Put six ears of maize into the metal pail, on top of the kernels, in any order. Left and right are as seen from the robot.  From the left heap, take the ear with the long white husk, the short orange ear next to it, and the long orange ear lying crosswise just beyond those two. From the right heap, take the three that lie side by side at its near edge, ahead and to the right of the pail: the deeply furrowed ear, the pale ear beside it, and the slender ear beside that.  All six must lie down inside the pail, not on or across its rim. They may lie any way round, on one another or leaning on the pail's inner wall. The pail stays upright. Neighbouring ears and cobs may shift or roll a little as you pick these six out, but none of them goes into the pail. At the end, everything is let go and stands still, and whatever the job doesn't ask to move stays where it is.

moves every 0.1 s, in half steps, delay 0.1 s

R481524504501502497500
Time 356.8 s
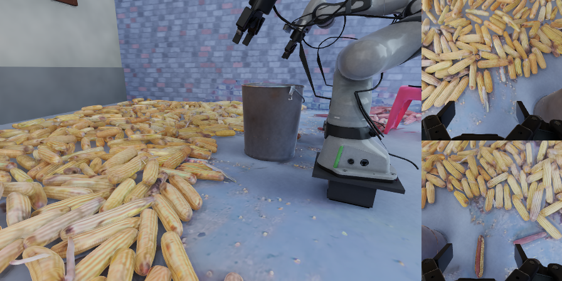C518 R616494627458589520547503588088e741446545 L525489459455586524546500589088e667447402

R463546508501502495500
R449562511500504493500
R437574516501506490495
R432578519500508488495
R432574519502508487500
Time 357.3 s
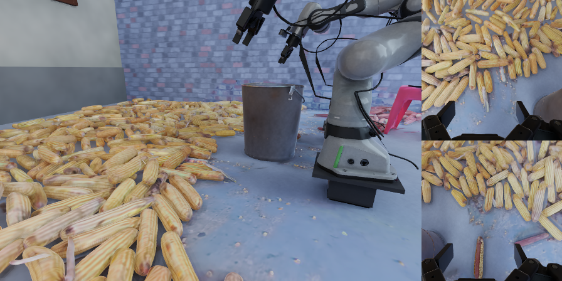C518 R610502628461590521548501588085e736441548 L525489459455586524546500589088e667447402

R431574521502510487500
R430574522502510487500
R432568523504510486500
R433566528504510484494
R430566531504510484494
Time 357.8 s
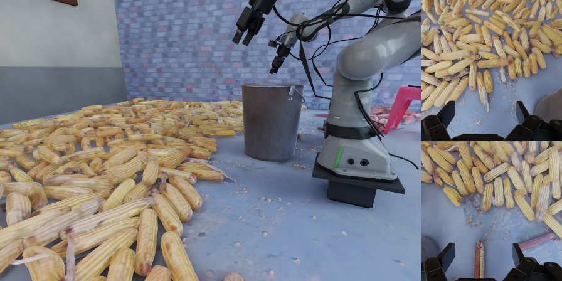C518 R599517629468592522551497586083e720428555 L525489459455586524546500589088e667447402

R431564533504510484500
R430568534504510484500
R428570535503510482500
R427568533504510484500
R424570533504510484495
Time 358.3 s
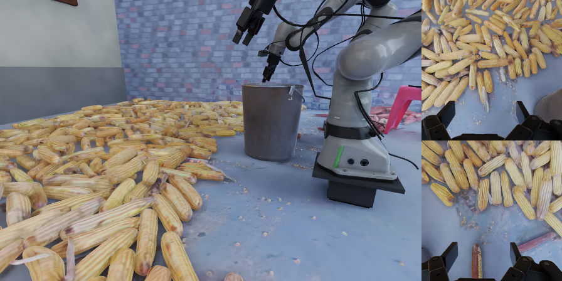C518 R590530632479594525554490583077e699421564 L525489459455586524546500589088e667447402

R421572532503510485495
R423570531503510485500
R423572531503510485500
R421574532503510485500
R427570529503510485500
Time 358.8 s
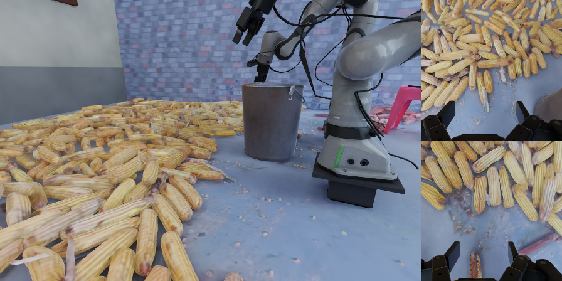C518 R579543634490595528556483581072e679420575 L525489459455586524546500589088e667447402

R427572529502510483495
R427572529502510483495
R428570528503510485500
R426572527503510485500
R427574526503508485500
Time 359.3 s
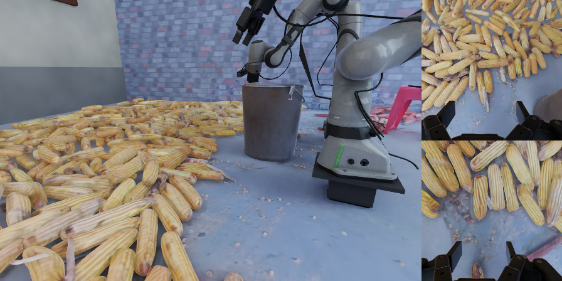C518 R568556637500596528558477578067e661426589 L525489459455586524546500589088e667447402

R429570525503508485500
R431574529504508486495
R434578534505508485495
R440578535506506487500
R448584537506506487500
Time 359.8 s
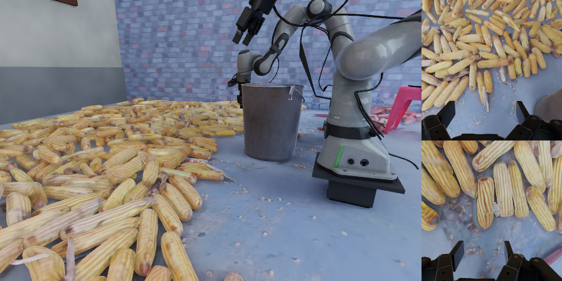C518 R558570639508596528558473577062e646436599 L525489459455586524546500589088e667447402

R453584539506506490500
R460580539507506492500
R470556536506504494500
R480546533506504494500
R486536531507502496500
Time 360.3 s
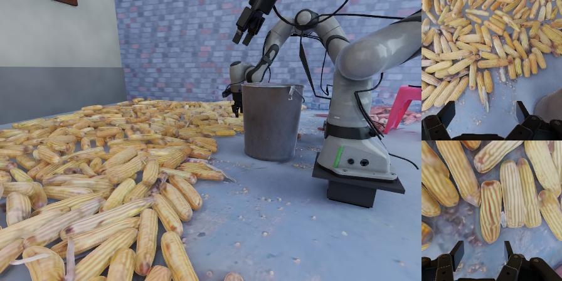C518 R552585643513595527558470576062e635447604 L525489459455586524546500589088e667447402

R489530529508502498500
R493528527506502499500
R492524523506502499500
R490520522505502501500
R489518520505502501500
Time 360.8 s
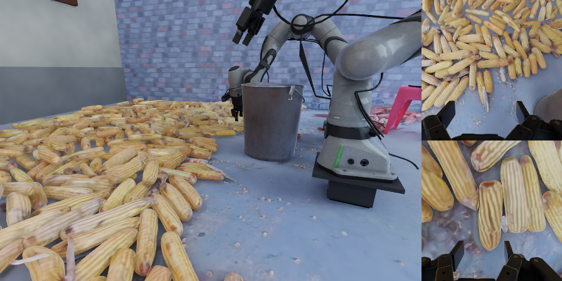C518 R552592645515595527558469575062e631452606 L525489459455586524546500589088e667447402

R489516520505500501500
R489516520505500501500
R488514519506500503500
R487510517506500503500
R488504516506502503500
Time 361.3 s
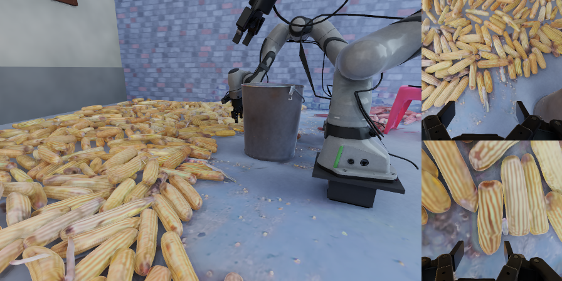C518 R552595646516595528558468575062e630454607 L525489459455586524546500589088e667447402

R487500514505502501500
R489498513505502501500
R489498513
R492498514
R493498511
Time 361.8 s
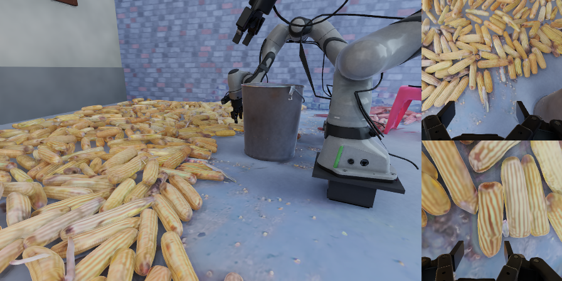C518 R551596647515595528558468575062e629455607 L525489459455586524546500589088e667447402

R495498507
R498500504
hold
hold
hold
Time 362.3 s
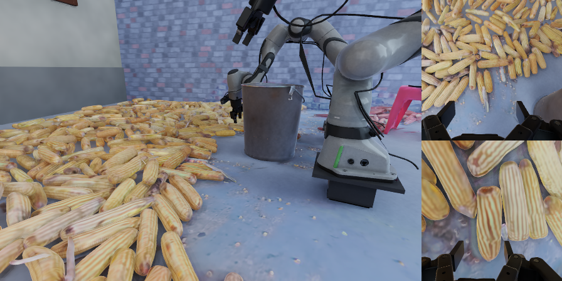C518 R550596648515594530559467574062e629456607 L525489459455586524546500589088e667447402

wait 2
R495506512500502500500
R486512524500506500500
R487526529
R488540528
R494554522
R498562520
R498558517
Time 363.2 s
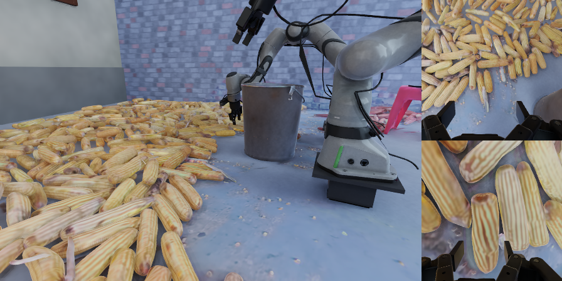C518 R550601653516594530560466572062e626460609 L525489459455586524546500589088e667447402

R497552515
R495540512
R495530507
R494522506
R493518504
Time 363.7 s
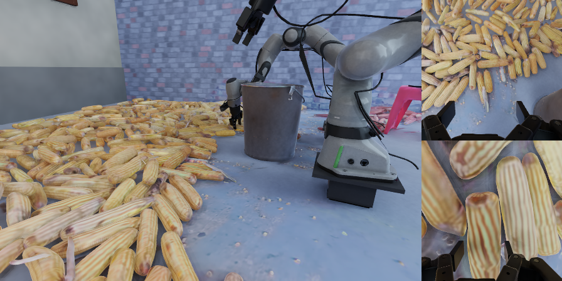C518 R551609655517594530560466572062e624466611 L525489459455586524546500589088e667447402

R495512503
R495510503
R497506502499500503492
R498502504499500503492
R497500502500500504460
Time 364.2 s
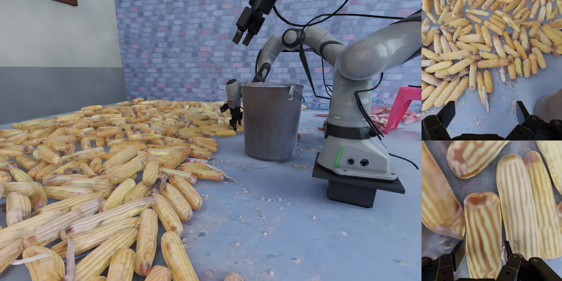C518 R551611656517594530560466572057e623468611 L525489459455586524546500589088e667447402

R497500502500500504460
R499492498499498503460 L494518506499498498500
R501484495499498503460 L485534511497498499500
R499464491499498503460 L476558519495496499500
R498444489 L468572525492494498500
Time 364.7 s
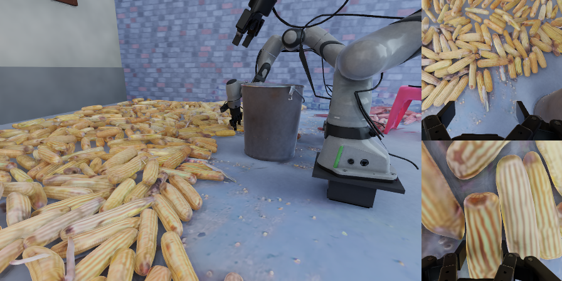C518 R551611656517594530560466572052e624467611 L525492460455586523546500589088e666446402

R500414488 L467572526491492496494
R505392488 L467566524491490496494
R513378483 L468556521492490498500
R520396479 L473540513493492500500
R527398466494498497490 L476538510491492501500
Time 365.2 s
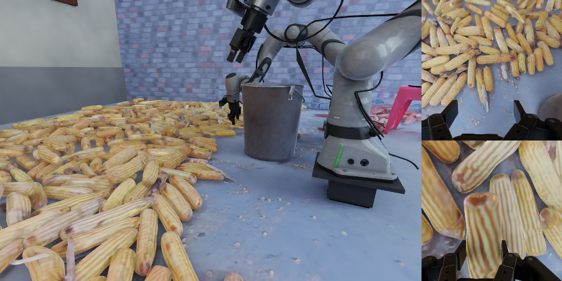C518 R548599658515593533561465571052e626461609 L521504464458589519544502590082e660439407

R532402456491496496490 L476540510491490501500
R534398448491496496490 L474544511491490501500
R533412453491496496490 L477538509491492501500
R535410445491494496490 L476540510491492501500
R537412437490494494490 L474542511490490499500
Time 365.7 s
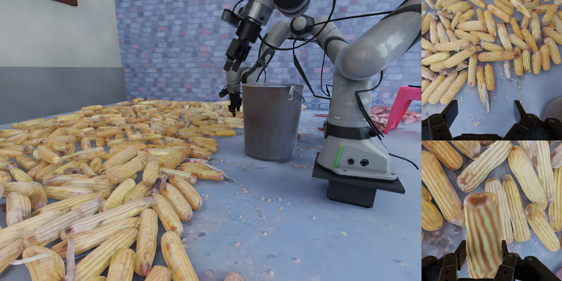C518 R548584654515593533561465571052e631451605 L518512467459590514542505591082e654433412

R539408428490492494490 L470546513488490500500
R537420437493494495490 L474536511491492501500
R537420432493492495490 L473536513490492499494
R539420428493492495490 L471536514490492499494
R542416420493492495490 L468538516488490500495
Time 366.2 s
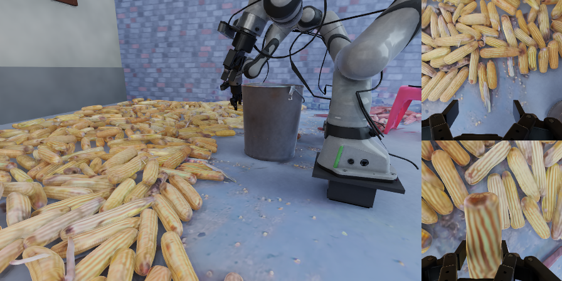C518 R550571646515593532560465572052e637443600 L516520468460591508539509592078e647428418

R539428431493494495490 L470530515491492501500
R540424430493492495490 L468534516490492499500
R542422429493492495490 L466536517490492499500
R544418424493492495490 L463540519490492499500
R541428435493492495490 L467532519492492498500
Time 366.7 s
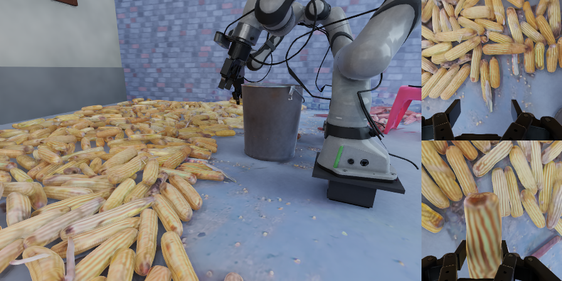C518 R552560635516593532558465574052e643436594 L513528470462592501535514593076e639424424

R540426433494492497490 L465534520492492498495
R540424430493492495490 L465536520492492498495
R542420425493490495490 L465540523490492499500
R539432436493492495490 L468534521493494500500
R540430433494490497490 L467536524492494498500
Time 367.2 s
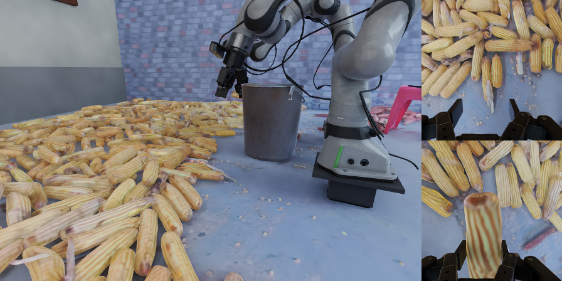C518 R555548625516593532556465575052e650430588 L510535472464593494532518593070e629421431

R541428432494490497490 L467538524492494498500
R541422427493490495490 L464542526492492498500
R540434437493492495490 L467536524493494500500
R539432436493492495490 L467538524494494497500
R540432433493490495490 L467540524494494497500
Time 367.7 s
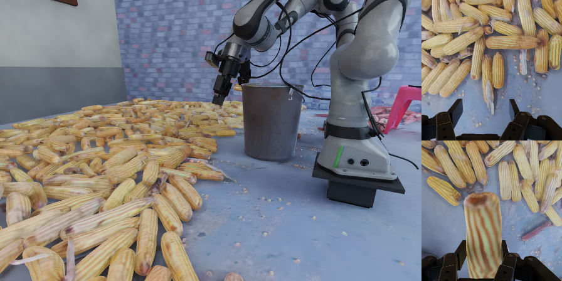C518 R557536614516594532553465577052e657426582 L507543475467594487530523593070e617420436

R540426426493490495490 L466544525492494498500
R537438437494490497490 L471536522492494498500
R540438433495490496490 L471538522494494497494
R545440430495490496490 L471540522491492496494
R549438421493490495490 L468544521488492495495
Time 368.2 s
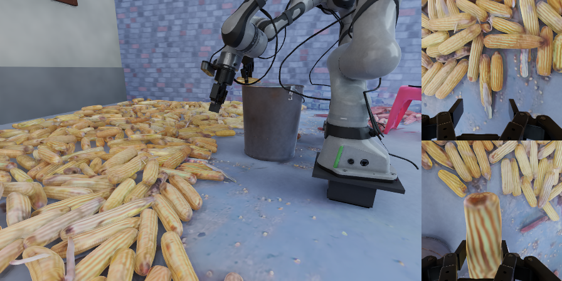C518 R560525604516593532551465578052e664423577 L504551478469594483528526592067e605420438

R545450434493492495490 L472534519491492496500
R550454431494492497490 L467546524490492494500
R555458428494492497490 L462558522488492495500
R560460421495492496490 L458570527485490495500
R567462412495492496490 L456584528487490494494
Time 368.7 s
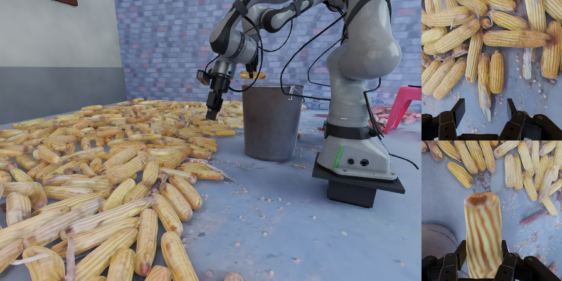C518 R564516592516594532549465580052e670421573 L500559480472593476526531591064e590423439

R570466410495492496490 L455590531486490492494
R573472411495494496490 L455592531487492494500
R577480414496496498490 L453592523488492495500
R579488417 L453592516489494497500
R578494422 L456586507489494497500
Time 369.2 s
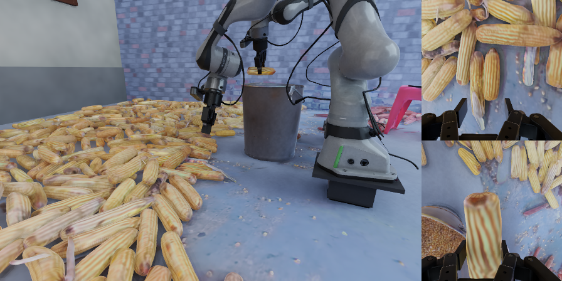C518 R573511577516594531544465582052e678420568 L496575483478593470524535590058e570432441

R565496441 L462562506490496499500
R560498451 L466552501492496502500
R554500457 L469540499493498504500
R549500460 L472532496494498506500
R546500464 L475526496496498505500
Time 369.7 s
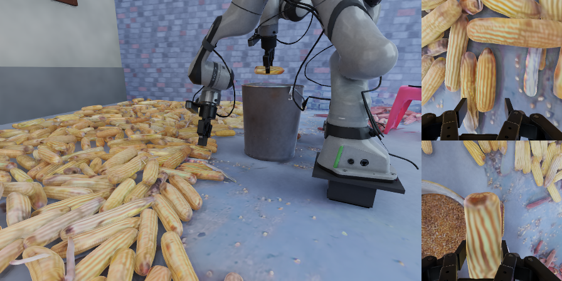C518 R580510567516594532544465583052e685420565 L492588483482592467524537590058e559441444

R541500467 L477522497496500505500
R539500472 L478518499497500506500
R536500474 L479516500499500505500
R536500474 L481516504
R534500475 L480516505
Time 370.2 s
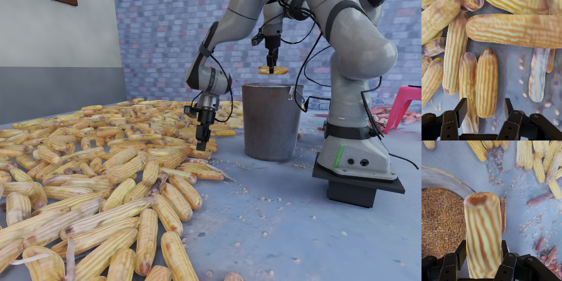C518 R584510562516594532544465583052e688420564 L491592480482592465523539589058e556444444

R534500475 L481516507500500507500
R531500482 L482512508501500506500
R527500487 L484506512
R524500490 L484502512
R523502491 L484498512
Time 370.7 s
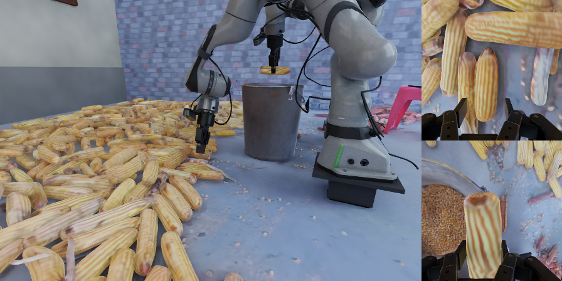C518 R585510560516594532544465583052e690420564 L490595480482592464523539589058e554445445

R523502491 L485498511
R523502491 L485498511
R519500493 L489500509
R513498499 L492500507
R506498503 L497502502
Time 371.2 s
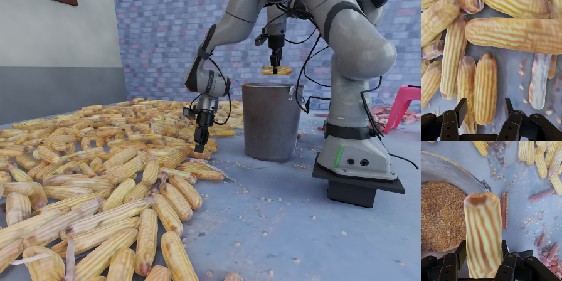C518 R588511559516594530545465583052e691420563 L488594481480592465522539589058e554445445

R502498503
hold
R497502502
R496502500
R496502500
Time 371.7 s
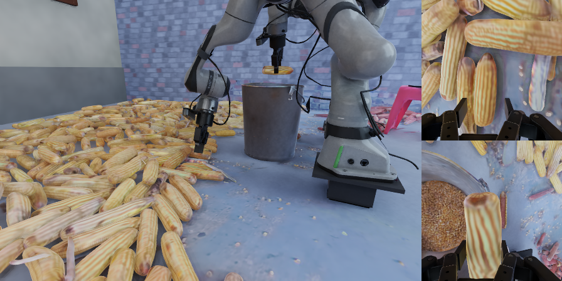C518 R589510559516594531545465582052e693420563 L488595481480592465522539589058e554446446

R496502498
R496502498
R496502498
R496502498
R496502498
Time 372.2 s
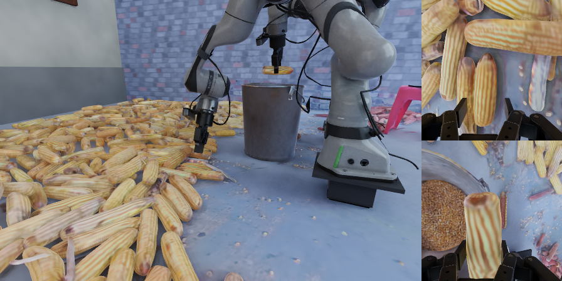C518 R589510559516594531544465583052e692420563 L488595481480592465522539589058e554446446

R495528487 L494516494
R493556476 L487532489500502500500
R491580468 L482548485500504500500
R493598472 L482554485
R495604480 L483554487
R497604488 L485550490
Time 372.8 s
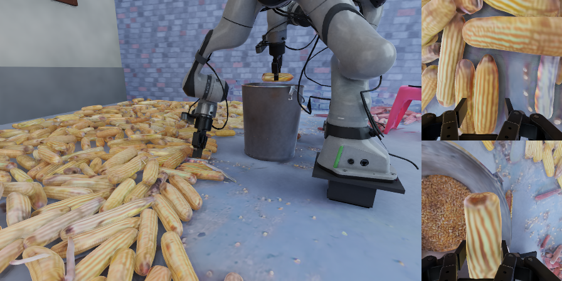C518 R588521555517594530542466584052e688420563 L486600478479592465524539589058e551449446

R497602495 L487540494
R498600501505502504490 L488532495
R498600504506502506490 L489528497
R499600505506502506490 L492522498
R499602505506502506490 L492518498
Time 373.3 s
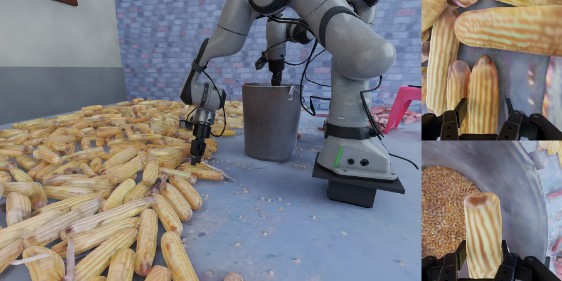C518 R589539553518594528542467585052e680420565 L484607476480592466524539589058e547454446

R499602505506502506490 L494516497
R499602505506502506490 L495514499
R499604503505502504490 L496512498
R500604500505502504490 L496512498
R497594499505502504490 L496508498
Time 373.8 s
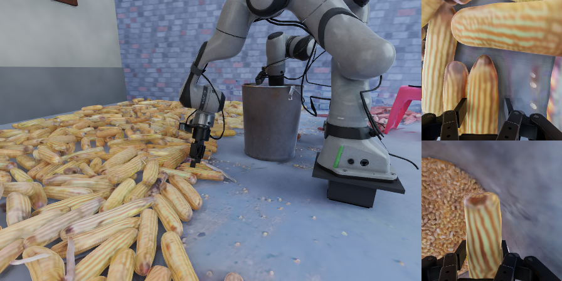C518 R590557554518594529542466584052e669422567 L484610475479592466524539589058e546455447

R497584499505504504490 L496508498
R496566500503504505490 L497504495498500501489
R494552501503502505490 L496504493498500501489
R493534504503502505514 L498502492500500500460
R493522504503502505509 L502504499502500499460
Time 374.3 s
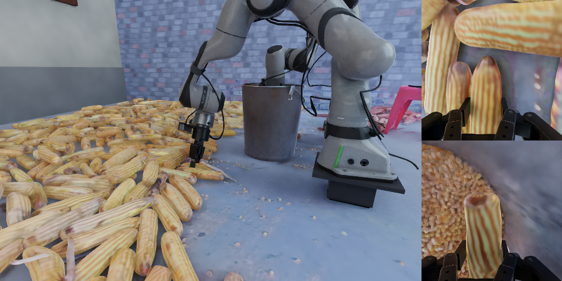C518 R591570553518594529542466584052e658425571 L483609474479591465523540589046e546455447

R491510505503502505509 L506496499502500499460
R491504505506502506500 L511488498502500499460
R490472506506502506500 L513476502
R490444506506502506500 L514462504
R492416507505502504500 L515450505
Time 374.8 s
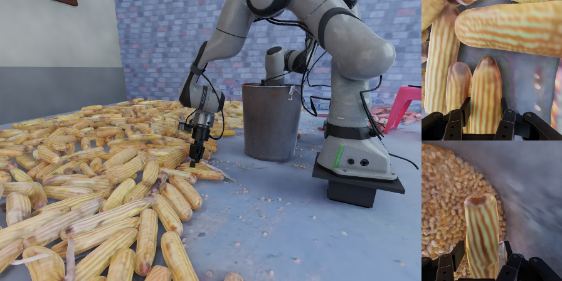C518 R590571553518594528543467584060e658425571 L483609475479591465523540589046e547455447

R500416507 L515448503
R503408505 L520444498
R506404506 L522444494
R507398505 L523442491
R506414503 L523448489497500495490
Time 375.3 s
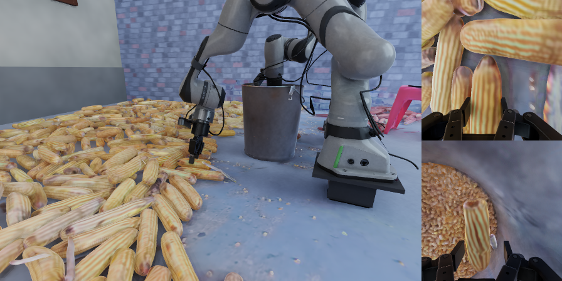C518 R588557554517594529544467583060e668422568 L482604477477591466523539589046e549452446

R505392501 L522432487497500495490
R505372501 L524418486496500493490
R497348511 L529402486496500493490
R490334519 L530392485494500494490
R475346549502500503500 L538388485494502494490
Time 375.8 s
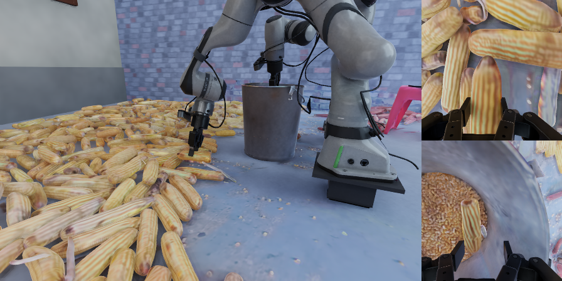C518 R587536554517594530544466583060e679420565 L482595478477592468523537590046e553446445

R463366575 L546390487494502494490
R456412588 L555394491493502492490
R453450594 L560398493493502492490
R454476592 L564402495493504492490
R451496591 L567406496493504492490
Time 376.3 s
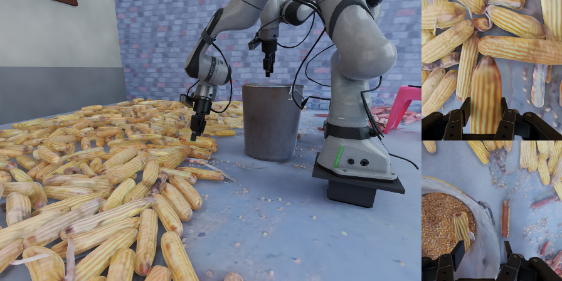C518 R579515567514595529545468583060e685420565 L485579481477592468524537590046e563437444

R450506589 L570408496493504492490
R447512588 L570412496495504491490
R446520590503498501500 L571412498495504491490
R444528591 L571414498493504492490
R446532590 L571414498494504494490
